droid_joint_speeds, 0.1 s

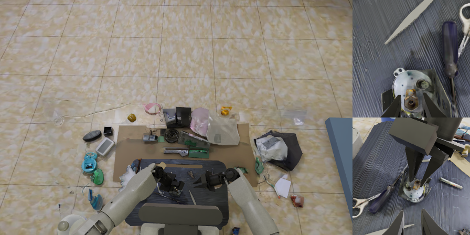R joints -3 -31 29 87 1 8 71, 417 -75 138, -13 86 -50, 98 18 5, 17. L joints 13 28 -45 -83 -27 4 69, 416 34 50, -19 -48 -86, -93 38 -1, 21. Camera 60 -2 1487, 49 3 -87, 4 -100 -1

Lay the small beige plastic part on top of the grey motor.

[0.00, 0.00, 0.00, 0.00, 0.00, 0.00, 0.00, 0.81, 0.00, 0.14, 0.10, -0.25, 0.07, 0.10, 0.16, 0.77]
